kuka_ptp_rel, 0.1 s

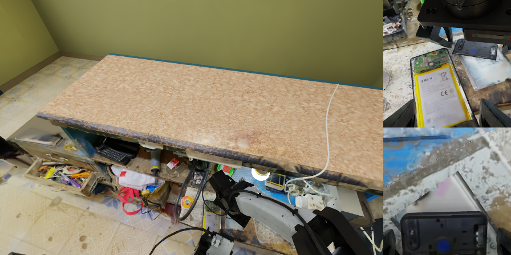R joints 15 102 56 -40 16 70, 309 -196 0, 14 -24 -96, -83 -55 2, 87. L joints -66 99 29 38 -29 -7, 236 -91 45, 75 -47 -46, -59 -79 -15, 55. Camera 128 22 733, 65 -18 -74, -27 -96 0

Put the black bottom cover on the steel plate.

R: PTP_REL {A1 -0.01, A2 -1.01, A3 0.96, A4 -0.98, A5 0.04, A6 -0.01}
R: GRIP(87.5)
L: PTP_REL {A1 -0.32, A2 0.37, A3 0.46, A4 -0.95, A5 -1.05, A6 -1.90}
L: GRIP(86.3)
